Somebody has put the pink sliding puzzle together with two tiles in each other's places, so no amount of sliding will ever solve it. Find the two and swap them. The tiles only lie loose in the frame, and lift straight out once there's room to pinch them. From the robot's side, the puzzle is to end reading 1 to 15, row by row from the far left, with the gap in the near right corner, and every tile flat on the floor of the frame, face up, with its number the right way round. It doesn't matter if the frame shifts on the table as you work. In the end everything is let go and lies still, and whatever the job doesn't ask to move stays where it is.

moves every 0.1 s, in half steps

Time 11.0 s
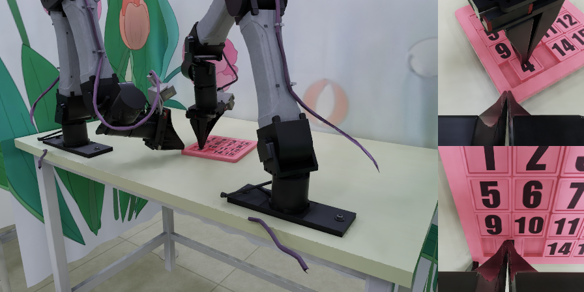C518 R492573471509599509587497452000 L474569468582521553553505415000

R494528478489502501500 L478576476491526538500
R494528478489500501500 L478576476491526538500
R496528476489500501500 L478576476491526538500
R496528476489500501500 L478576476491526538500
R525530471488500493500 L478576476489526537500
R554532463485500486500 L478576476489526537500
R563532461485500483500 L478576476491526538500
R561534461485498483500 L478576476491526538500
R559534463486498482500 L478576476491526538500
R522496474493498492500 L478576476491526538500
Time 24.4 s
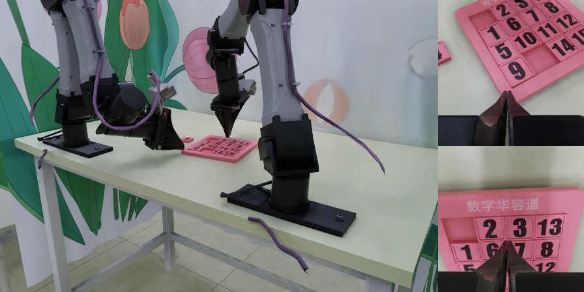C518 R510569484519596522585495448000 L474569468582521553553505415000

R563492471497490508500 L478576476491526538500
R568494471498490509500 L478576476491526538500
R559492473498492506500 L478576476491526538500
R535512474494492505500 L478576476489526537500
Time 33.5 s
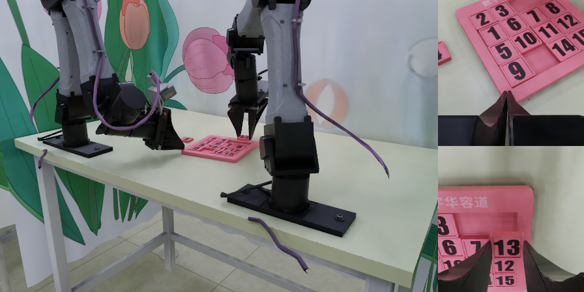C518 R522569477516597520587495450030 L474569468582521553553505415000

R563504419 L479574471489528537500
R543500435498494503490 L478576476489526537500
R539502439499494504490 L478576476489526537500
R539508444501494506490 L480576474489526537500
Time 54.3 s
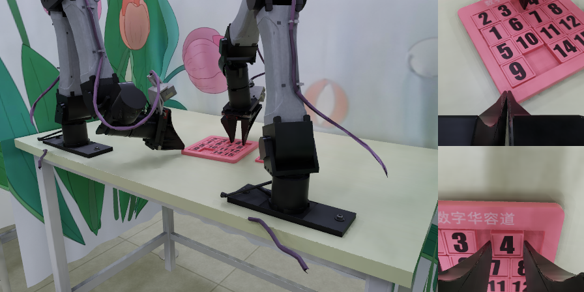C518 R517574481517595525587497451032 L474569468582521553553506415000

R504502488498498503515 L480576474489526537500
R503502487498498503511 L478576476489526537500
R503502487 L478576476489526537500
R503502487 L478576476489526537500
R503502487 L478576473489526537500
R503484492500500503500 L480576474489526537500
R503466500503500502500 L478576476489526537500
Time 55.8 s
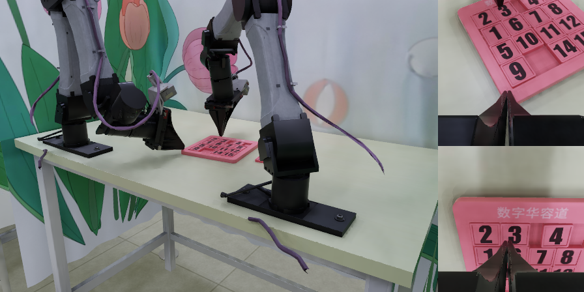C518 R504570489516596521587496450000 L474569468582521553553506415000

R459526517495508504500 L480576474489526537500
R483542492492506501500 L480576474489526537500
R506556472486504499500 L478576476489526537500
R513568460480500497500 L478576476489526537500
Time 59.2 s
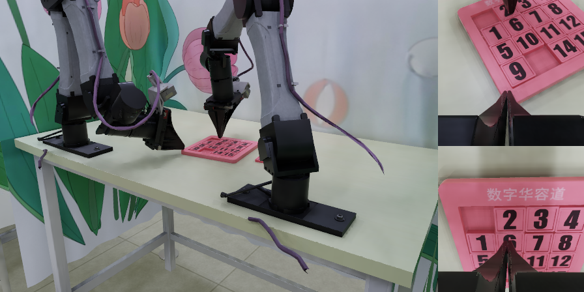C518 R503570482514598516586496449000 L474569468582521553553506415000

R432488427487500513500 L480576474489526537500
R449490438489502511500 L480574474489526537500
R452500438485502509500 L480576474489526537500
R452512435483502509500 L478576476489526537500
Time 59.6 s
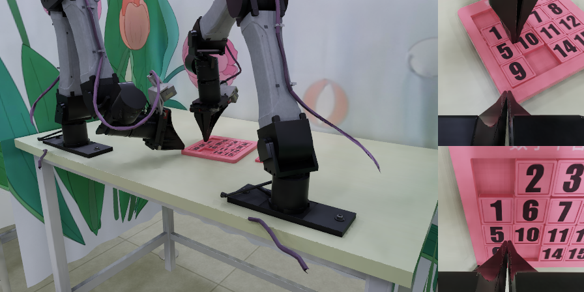C518 R494570475511599511586496450000 L474569468582521553553506415000

R453518436481502508500 L478576476489526537500
R468524450485502506500 L478576476489526537500
R487532467489504504500 L478576476489526537500
R510546467487502497500 L478576476489526537500
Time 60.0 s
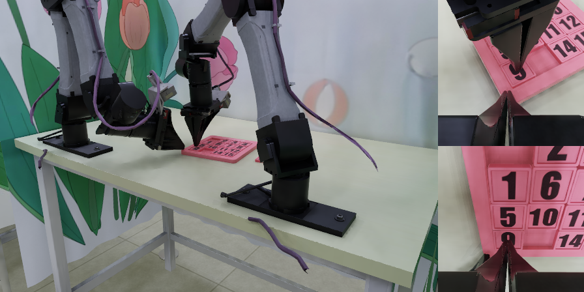C518 R489573471509599508586496450000 L474569468582521553553506415000

R524558466483502492500 L480576474489526537500
R524548466483500492500 L480576474489526537500
R523546467483500492500 L478576476489526537500
R534542486490500490500 L478576476489526537500
R542538502495502486500 L478576476489526537500
R547536511498502486500 L480576474489526537500
R551534522502502484500 L480576474489526537500
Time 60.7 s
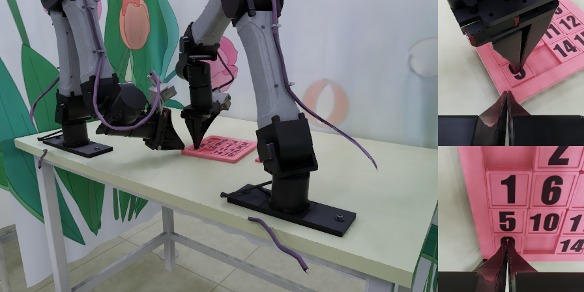C518 R489573472509599509586496449000 L474569468582521553553506415000

R555532527503502482500 L478576476489526537500
R554532524502502481500 L478576476489526537500
R552532518502502481500 L477576474489526537500
R550534514501502483500 L478576473489526537500
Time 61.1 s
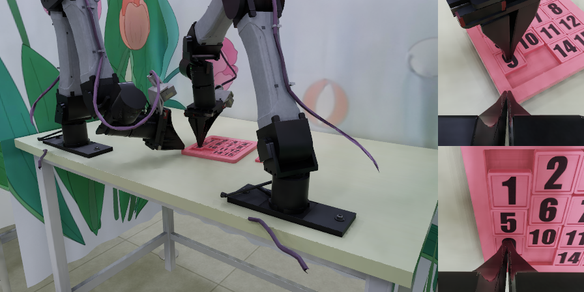C518 R491573476510599513586498449000 L474569468582521553553506415000

R551534512499502482500 L478576476489526537500
R551534512499502482500 L477576477489526537500
R552534515500502480500 L477576477489526537500
R550534511499500482500 L480574474489526537500
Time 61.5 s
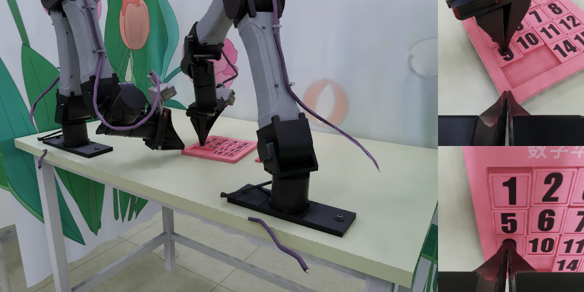C518 R493573479512598516586498448000 L474569468582521553553506415000

R548534504498500483500 L480574474489526537500
R544534499495502484500 L480574474489526537500
R544534496494502485500 L478576476489526537500
R542534495494502485500 L478576476489526537500
R542534495494502485500 L478576476489526537500
R544534496494502485500 L478576476489526537500
R542534495494502485500 L478576476489526537500
R544534496494502485500 L480576474489526537500
R522494494498500493500 L480574474489526537500
R499452494503500502500 L478576476489526537500
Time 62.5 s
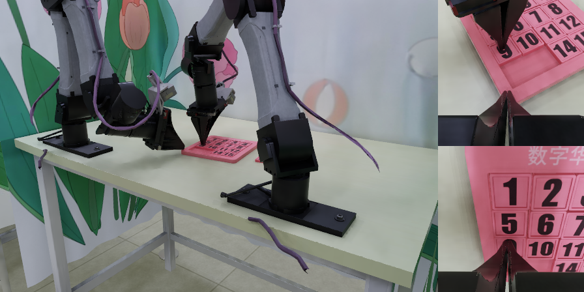C518 R493573479513598516586497449000 L474569468582521553553506415000

R524456478500498503540 L478576476489526537500
R544466466502498504540 L478576476489526537500
R566478447498496503536 L478576476489526537500
R579488440495496504511 L478576476489526537500
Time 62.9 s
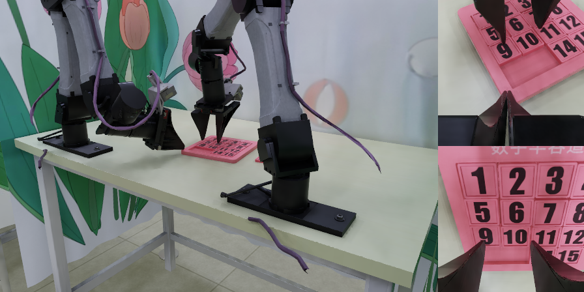C518 R500570474514598516585496448048 L474569468582521553553506415000

R578492439495494504506 L480574474489526537500
R560492448498492506500 L480574474489526537500
R559490447498492506500 L480576474489526537500
R563492442498492506500 L478576476489526537500
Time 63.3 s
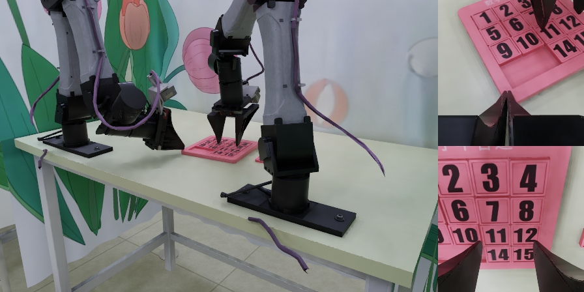C518 R511570467514598514585496448050 L474569468582521553553506415000

R556492447498492506500 L478576476489526537500
R556496447498492506500 L478576476489526537500
R560502443498490506500 L478576476489526537500
R553504445496492505500 L478576476489526537500
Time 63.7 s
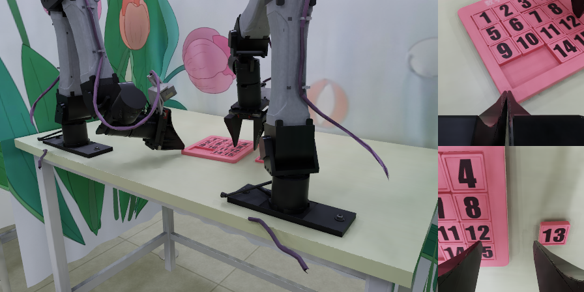C518 R521570460513598513585496448050 L474569468582521553553506415000

R552506446498490506500 L478576476489526537500
R548508451498490506500 L480576474489526537500
R549510450498492506500 L480574474489526537500
R532506462498492506500 L480576474489526537500
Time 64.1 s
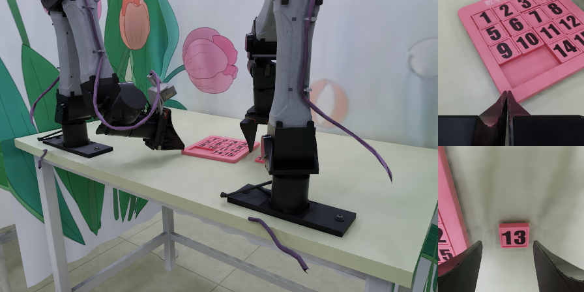C518 R530572454513598512585496448050 L474569468582521553553506415000

R513514470498492506500 L478576476489526537500
R503522477495492506500 L478576476489526537500
R500526474495494506500 L478576476489526537500
R498528476494496505500 L478576476489526537500
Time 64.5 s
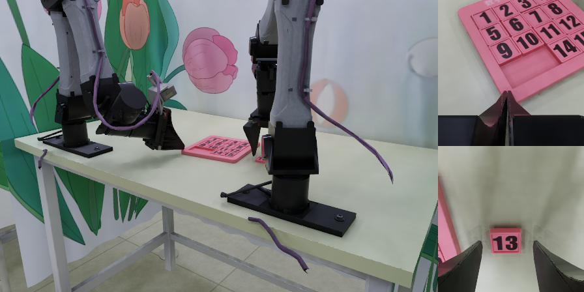C518 R531574454512598514587496450050 L474569468582521553553506415000

R498524473491496505500 L478576476489526537500
R499524472489496504500 L480576474489526537500
R499524469489496504500 L480576474489526537500
R497526468489498504500 L478576476489526537500
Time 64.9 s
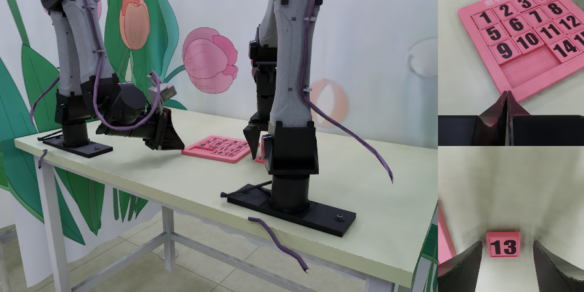C518 R531575453512599512587496451050 L474569468582521553553506415000

R499528466488498503500 L478576476489526537500
R498530463488498503500 L478576476489526537500
R498528463488498503500 L478576476489526537500
R498528463488498503500 L480576474489526537500
R500530464488498503500 L480576474489526537500
R500530464488498503500 L477576474489526537500
R498530463488498503500 L477576474489526537500
R498530463488498503500 L478576476489526537500
R498530463488498503500 L478576476489526537500
R500530464488500503500 L478576476489526537500
R500530464488500503470 L478576476489526537500
R498530463488498503470 L478576476489526537500
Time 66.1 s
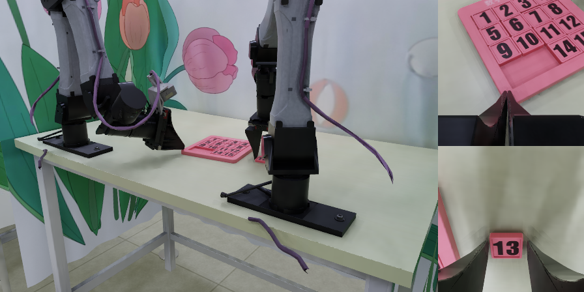C518 R530576454511599513587497451034 L474569468582521553553506415000

R502528461487498500483 L478576476489526537500
R502528458486500502491 L480574474489526537500
R503528460486500502491 L480574474489526537500
R502528458486500502491 L478576476489526537500
R503516470490500500490 L478576476489526537500
R506502479496500499490 L478576476489526537500
R505484486 L480576474489526537500
R506466492500500497490 L478576476489526537500
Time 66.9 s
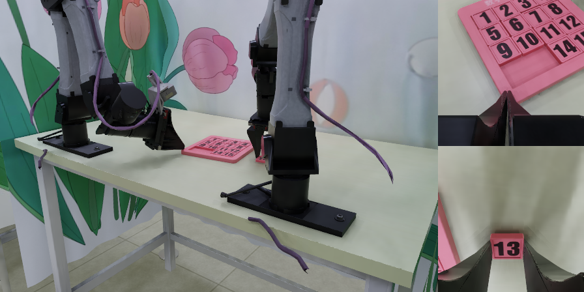C518 R531575453511599511587495451030 L474569468582521553553506415000

R506452499 L478576476489526537500
R505440506508500499490 L478576476489526537500
R474454510501500506490 L480576474489526537500
R443472514493500509490 L480576474489526537500
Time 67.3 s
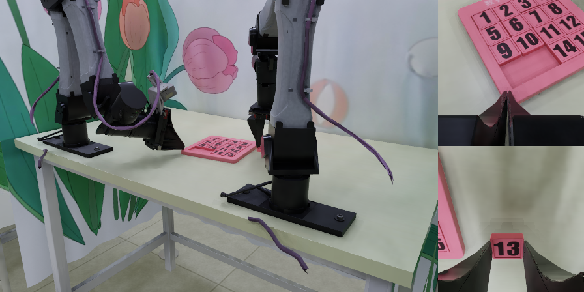C518 R530568454512599510587494451030 L474569468582521553553506415000

R432490516487500510490 L478576476489526537500
R422502513482502514490 L478576476489526537500
R418502515481506515490 L478576476489526537500
R430500512486506515490 L480576474489526537500
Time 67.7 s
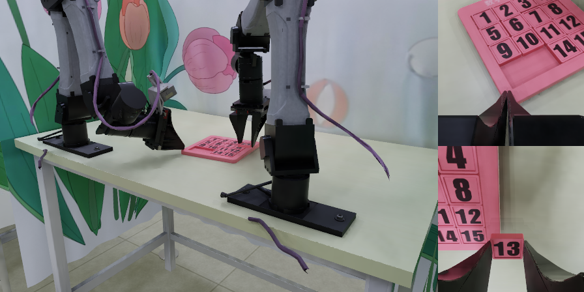C518 R518568458509600502588493453030 L474569468582521553553506415000

R426500514486506515490 L480576474489526537500
R422498513482506514490 L478576476489526537500
R431500510485504513490 L478576476489526537500
R429502510483506515490 L478576476489526537500
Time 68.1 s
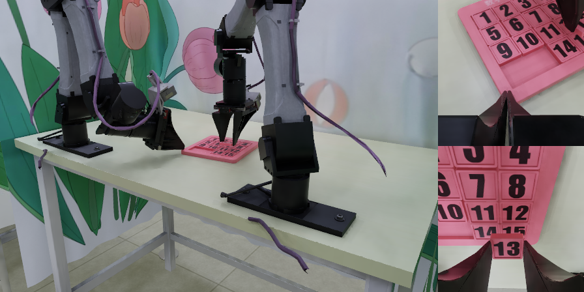C518 R508568461505600495588493452030 L474569468582521553553506415000

R423502511482506514490 L480576474489526537500
R431504510485504513490 L480576474489526537500
R425508508482504514490 L478576476489526537500
R423506511479506514490 L478576476489526537500
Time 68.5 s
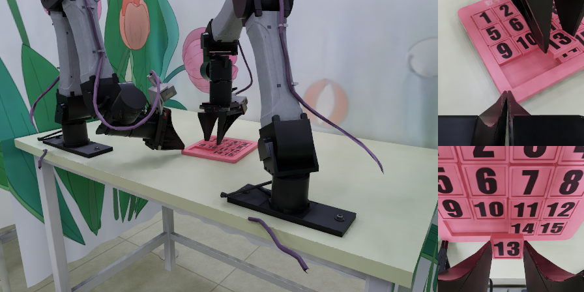C518 R498569465502599487587493452030 L474569468582521553553506415000

R429508513485504513490 L478576476489526537500
R456522491487504510490 L480576474489526537500
R483532477487504507490 L478576476489526537500
R507542475487502500490 L478576476489526537500
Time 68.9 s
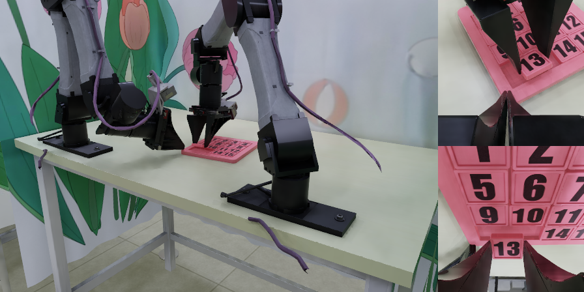C518 R491572467498599484587494451030 L474569468582521553553506415000

R522554474486500492490 L478576476489526537500
R521544473488500493490 L480576474489526537500
R518536476489500494490 L480576474489526537500
R529532492493500492490 L478576476489526537500
R538530504497500490490 L478576476489526537500
R542528515501500488490 L478576476489526537500
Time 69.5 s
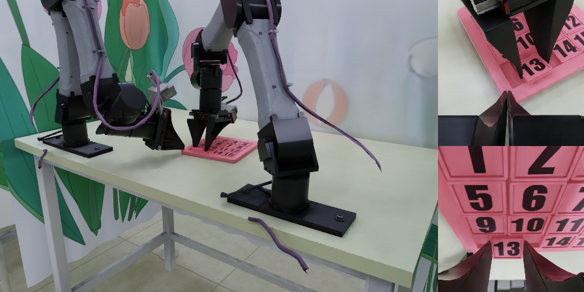C518 R491574467499599483587493451030 L474569468582521553553506415000

R544528519501500488490 L480576474489526537500
R538526509508502483490 L480576474489526537500
R532526495510500480490 L477576474489526537500
R528526486514500478490 L477576474489526537500
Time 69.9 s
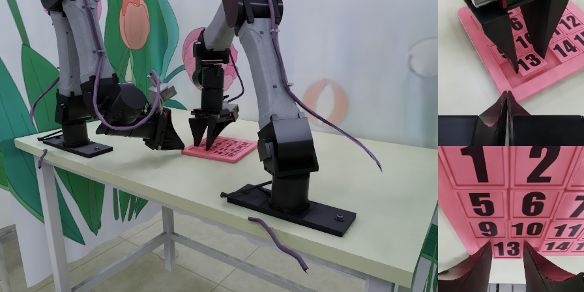C518 R492574469498599488587496451030 L474569468582521553553506415000

R529524485515502474490 L478576476489526537500
R528524484508502476490 L477576477489526537500
R529526479511502476490 L478576476489526537500
R527528475514502475490 L480574474489526537500
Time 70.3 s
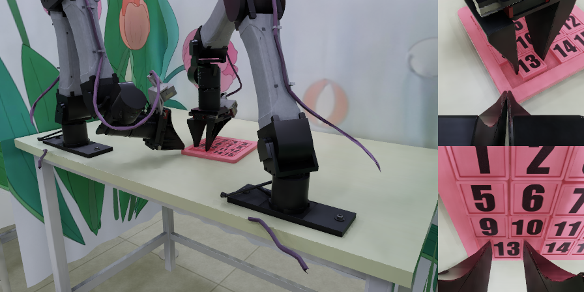C518 R492574469504600498587496450030 L474569468582521553553506415000

R526530472512502474490 L480574474489526537500
R526528472504502478490 L478576476489526537500
R526528472498502483490 L477576477489526537500
R526528472494502485490 L478576476489526537500
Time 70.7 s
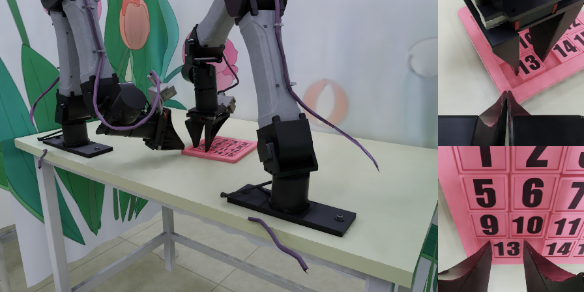C518 R492575469509599506586495450030 L474569468582521553553506415000

R526528472493502487490 L480574474489526537500
R526528472491502488490 L480574474489526537500
R526528472491502488490 L478576476489526537500
R526528472491502488490 L478576476489526537500
R526528472491502488490 L478576476489526537500
R516512479494500495490 L478576476489526537500
R505498486496498502490 L478576476489526537500
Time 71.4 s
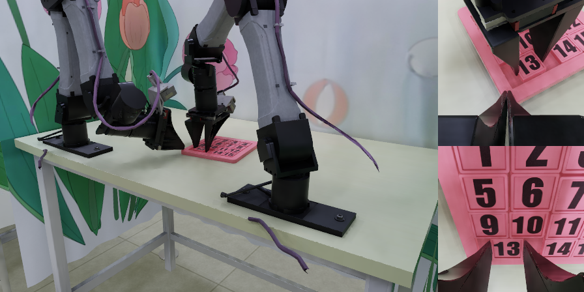C518 R492575469509599506586495449030 L474569468582521553553506415000

R505498486496498502515 L480574474489526537500
R505498486496498502515 L480574474489526537500
R505498486496498502511 L478576476489526537500
R505498486 L478576476489526537500
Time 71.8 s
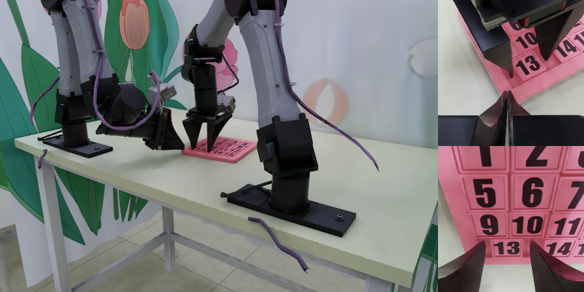C518 R492575469509599506586495450044 L474569468582521553553506415000

R503498487 L478576476489526537500
R503498487 L478576476489526537500
R499482494502500501500 L480576474489526537500
R498466499506500502500 L480574474489526537500
R499454502506500502500 L478576476489526537500
R498444506508500503500 L478576476489526537500
R521456496506500502460 L478576476489526537500
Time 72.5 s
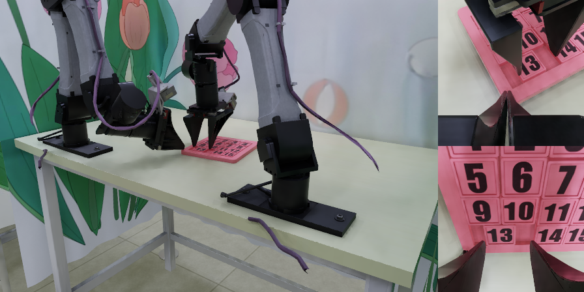C518 R493571467509599505586494450034 L474569468582521553553506415000

R545468487506500502460 L478576476489526537500
R554480476504500501478 L480576474489526537500
R564492466500500503500 L480576474489526537500
R561498464501498506500 L478576476489526537500
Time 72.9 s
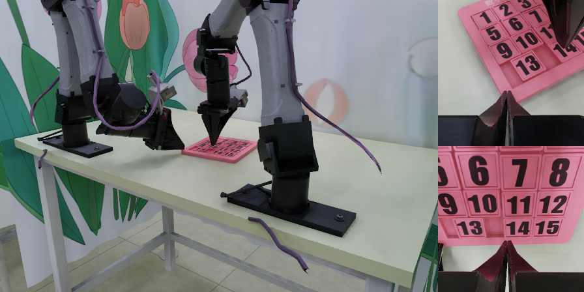C518 R501569462509599504586494449000 L474569468582521553553506415000

R564502463502496507500 L478576476489526537500
R564504466505496506500 L478576476489526537500
R545520474502496501500 L480576474489526537500
R528534484497496498500 L480576474489526537500
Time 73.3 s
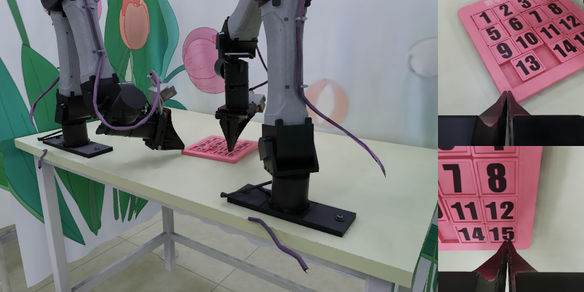C518 R510572457508600505586496449000 L474569468582521553553506415000

R512540484494496495500 L478576476489526537500
R509542479489498494500 L478576476489526537500
R509536479489500494500 L478576476489526537500
R509534482489500494500 L478576476489526537500
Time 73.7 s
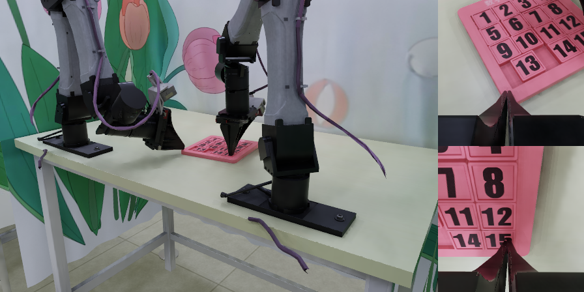C518 R511573457508600505586496449000 L474569468582521553553506415000

R492528491492500497500 L480576474489526537500
R477526497494500498500 L478576473489528537500
R466522504494500501500 L477576474489526537500
R458520508 L478576476489526537500
R460520509495504504500 L480574474489526537500
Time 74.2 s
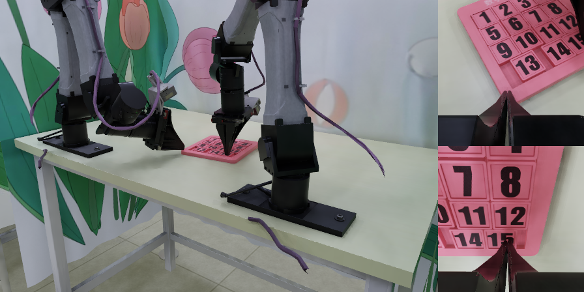C518 R508574458508599506587496451000 L474569468582521552553506415000

R465518506496506505500 L478574476489526537500
R468518505495506504500 L478574476489526537500
R469518507496504502500 L480574477489526537500
R468520508 L478574476489526537500
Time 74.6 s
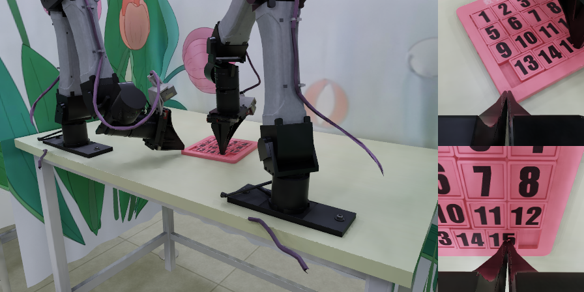C518 R505574459508599506587496451000 L474569467583522552552506415000

R471520508 L480574474489526537500
R471520508494504501500 L478574476490526535500
R476520504494504501500 L478574476490526535500
R479520501496504502500 L478574476490526535500
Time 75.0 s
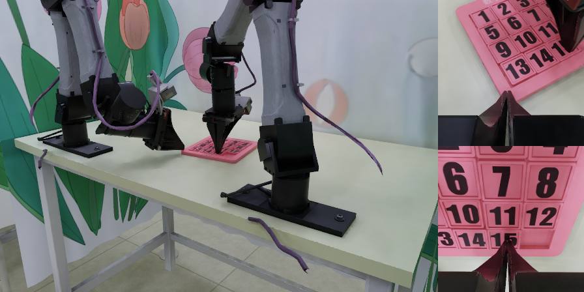C518 R503574461508599506587496451000 L474569467583522552552505415000

R484520498496504502500 L480574477490524535500
R487520497494504501500 L480574477490524535500
R487520497494504501500 L479574478490524535500
R486520499 L479574478490524535500
R486520499 L479574478490526535500
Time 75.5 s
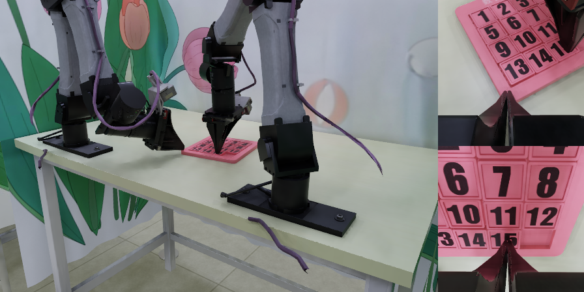C518 R503574461508600506587496450000 L474569467583522552552505415000

R487520497 L479574478492526537500
R487520497 L480574477489524537500
R487520497 L480574477490524535500
R487520497 L479574478492524537500
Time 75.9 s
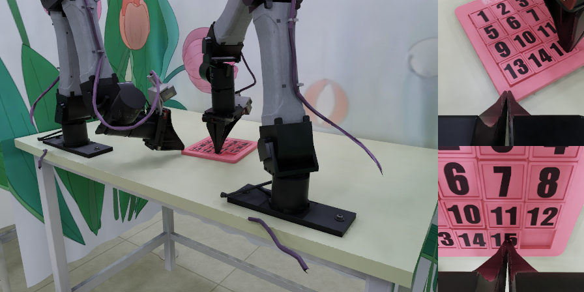C518 R502574461508600506587496450000 L474569467583522552552505415000

R493490502499502502500 L478574480492524537500
R499462504503500502500 L478574480492524537500
R501454508506500502500 L478574480490524535500
R507438536512500501540 L478576480491524538500
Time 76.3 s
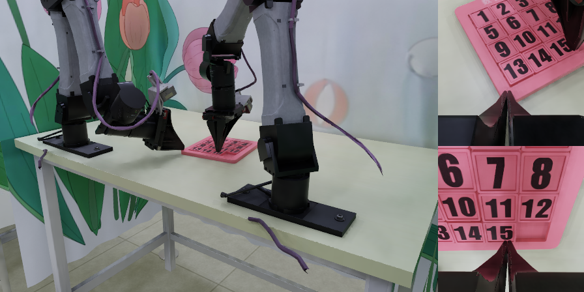C518 R503571460509600504587494450007 L474569467583522552552505415000

R516424558514500498540 L479574478490524535500
R520426566515500497540 L478576480490524535500
R526430571516500492540 L482560484492520529500
R529438568516500489540 L487544487493516522500
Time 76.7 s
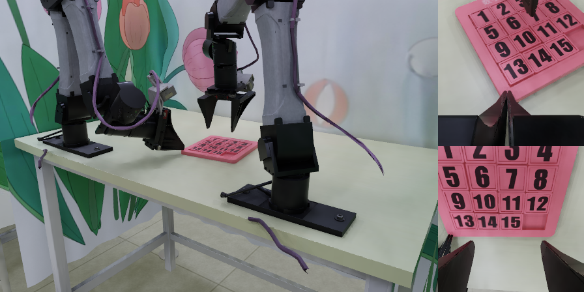C518 R504559468509599510586497450074 L474569467583522552552505415000

R527450564514500488522 L489538489495512519500
R530458569514502488505 L492520497498506509500
R532460576515502487500 L498500503500500500500
R527474559511502489500 L498500503
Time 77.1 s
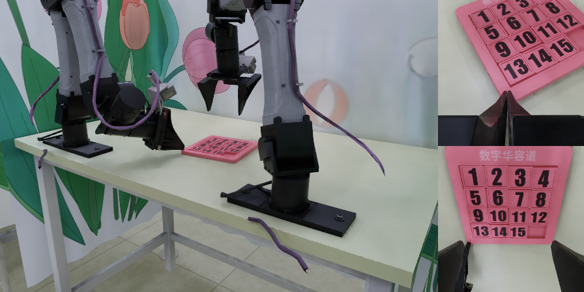C518 R507551479512597519586499449087 L474568467583521552552505415000

R521488534506500492500 L498502503
R511498511502500494500
R506498505 L499500502
R505498504 L499496502
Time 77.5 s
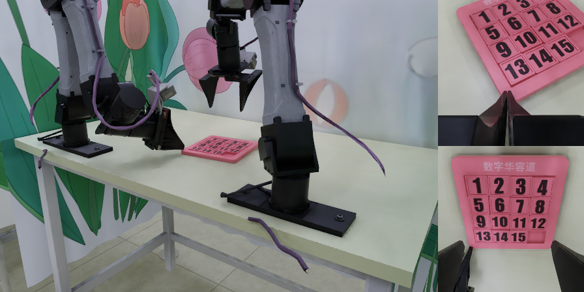C518 R508550481514597520586498449087 L474568467583521552552506415000

R506498505 L499492502
R505498506 L495474496499502502540
R505498506 L495462491497502500540
R505498506 L501452483491502495540
